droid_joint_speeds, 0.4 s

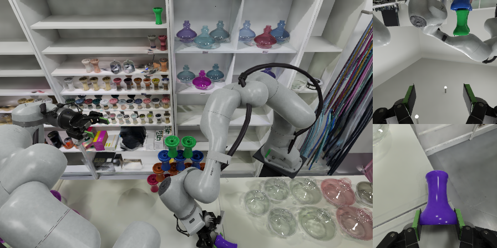R joints 53 55 38 -90 4 118 -121, -64 145 237, -60 -23 -76, -37 93 0, 55. L joints 23 54 -46 -67 -37 45 -66, 451 268 602, -92 -38 2, 38 -92 0, 79. Camera -206 473 1136, 53 -55 -65, -72 -69 0

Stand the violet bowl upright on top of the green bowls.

[-0.07, -0.47, 0.05, -0.23, 0.00, -0.04, 0.11, 0.83, 0.00, 0.00, 0.00, 0.00, 0.00, 0.00, 0.00, 0.09]
